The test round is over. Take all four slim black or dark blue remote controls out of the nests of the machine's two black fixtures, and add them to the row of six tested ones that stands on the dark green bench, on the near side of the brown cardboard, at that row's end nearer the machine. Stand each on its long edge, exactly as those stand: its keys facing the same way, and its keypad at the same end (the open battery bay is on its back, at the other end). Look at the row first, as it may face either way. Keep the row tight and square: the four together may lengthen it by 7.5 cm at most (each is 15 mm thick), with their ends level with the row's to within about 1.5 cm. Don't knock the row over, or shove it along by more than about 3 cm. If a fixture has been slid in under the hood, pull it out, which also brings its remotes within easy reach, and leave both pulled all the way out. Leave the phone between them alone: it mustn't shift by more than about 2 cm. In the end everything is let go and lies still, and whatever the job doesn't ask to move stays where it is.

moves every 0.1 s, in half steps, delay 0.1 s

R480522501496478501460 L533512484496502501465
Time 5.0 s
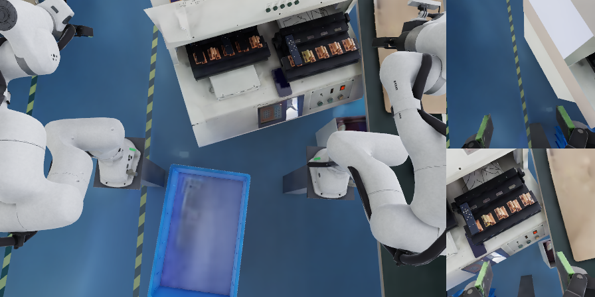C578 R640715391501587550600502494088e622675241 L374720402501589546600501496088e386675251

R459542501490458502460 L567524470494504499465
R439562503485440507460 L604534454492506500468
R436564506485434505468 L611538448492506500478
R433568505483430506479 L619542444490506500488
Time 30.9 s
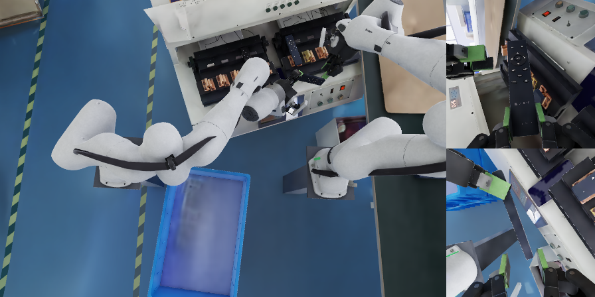C578 R602766389470592474511531595042e642650301 L580772390563544564469590469036e460707291

R459486509500474510500
R487496505498494502500
R507502503
hold
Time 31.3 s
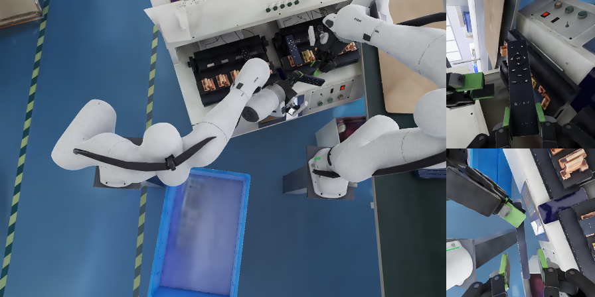C578 R594764391470590468494532595042e637649307 L580772390563544564469590469036e460707291

hold
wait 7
R497512495
R492526490
R486542485502500502500
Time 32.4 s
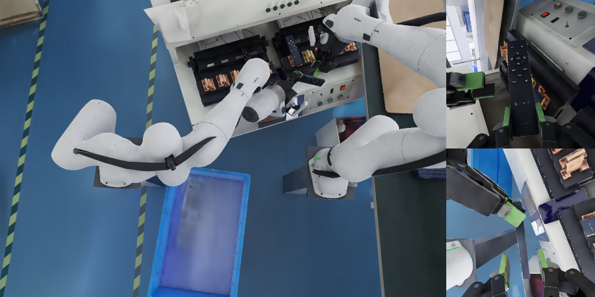C578 R594766390470590468494532595042e637649308 L580772390563544564469590469036e460706291

R484546485
R486540485
R489534488
R493518495502502500460
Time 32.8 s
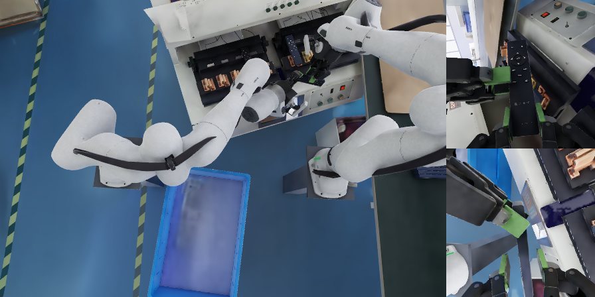C578 R591774387469590468494531595042e635649309 L580772390563544564469590469036e460706291

R496506499502502500460
R498498500500500500461
R500498498500500500472
R500498500500500500482
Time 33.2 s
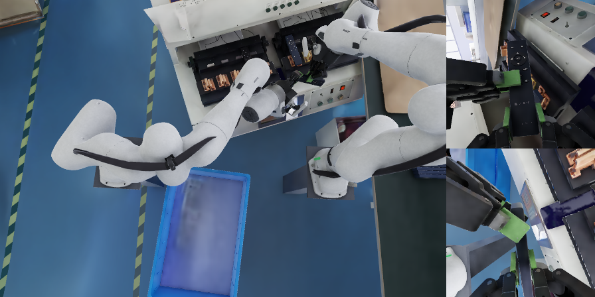C578 R591775387469590469494531595016e635649310 L580772390563544564469590469036e460706291

R500500498500500500485
R500500498500500500485
R500500498500500500485
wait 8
L498500502500498500521
L498500502500498500521
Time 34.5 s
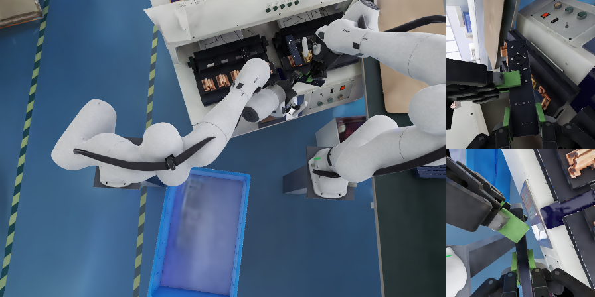C578 R591775387469590469494531595015e635649310 L580772389563544564469590469036e460706291

L498500500500500500521
R502498508 L504498491500504500512
R538508504502508498490 L491490486
R573516498501514496490 L478482476
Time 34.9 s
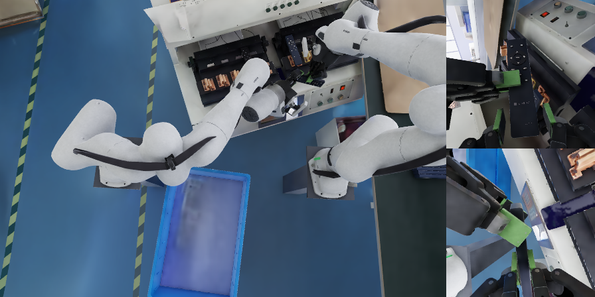C578 R591775386469590469495531595015e636649309 L580772390563544564469590469057e459706290

R607518492502538489490 L464474459
R613512493500560482490 L457472454
R617510492501568477490 L457490481492478483500
R617512492501568477490 L459510509484456467500
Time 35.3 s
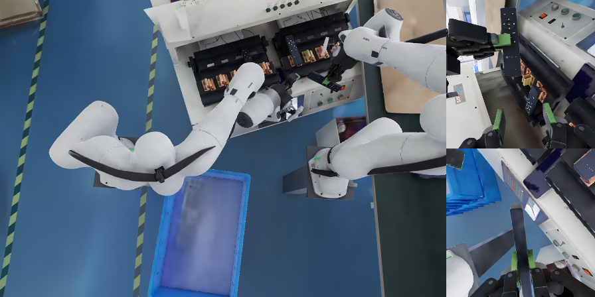C578 R616778385470593481536530588015e641650299 L572767383561543566475590464057e455705281

R618512494501568475490 L466524522485448462500
R618510494501568475490 L471520515485450462500
R619512490499568478490 L468510520485450462500
R618512486499570480490 L468514520486450464500
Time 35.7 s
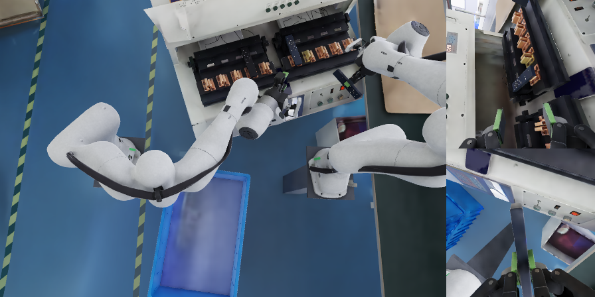C578 R641780384480598494580520557015e640650290 L564771388543538582518586452057e453712272

R618514477498570480490 L469520517486452464500
R617516474498568480490 L471520517483452463500
R616520461496570482490 L469516517483450463500
R617520455496570484490 L469518519483450463500
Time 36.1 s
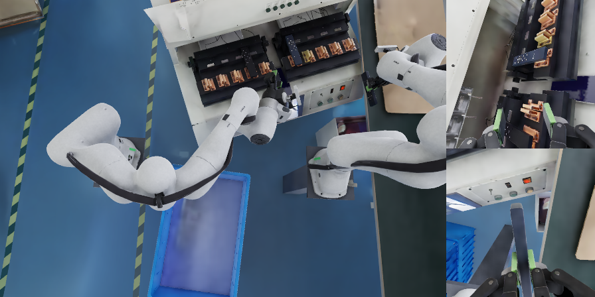C578 R662783379489599500598511514015e636650288 L557775392524539589552572455057e453716270

R615520447497570488490 L473520518485450462500
R614522443496572491490 L472522521483452463500
R614524433496570493490 L473520518484452465500
R613524427496570493490 L471518517483450463500
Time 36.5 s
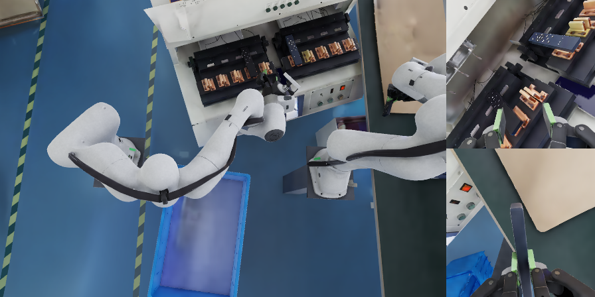C578 R689787366498600501589502454015e634649293 L549780397500547588586545476057e455718274

R607524419497570497490 L471520515483450463500
R604526415498568498490 L473520516481452463500
R604526417500566500490 L473520518481452463500
R604526417500566498490 L473520516481452463500e514496536
